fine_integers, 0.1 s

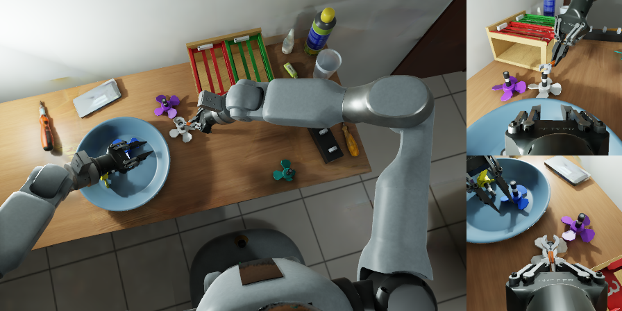R 523 98 81, 19 53 -83, 94 -33 0, 9. L 472 243 90, 35 -74 -57, -91 -42 0, 35. Camera 160 34 1109, 22 -4 -97, -19 -98 0
52299,9815,8119,-22175,-15692,-6878,908,47187,24321,8998,20408,-12986,10650,3530

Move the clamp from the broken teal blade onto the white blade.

52369,9676,7634,-22229,-15729,-6728,0,47167,24339,8976,20425,-12971,10655,3572
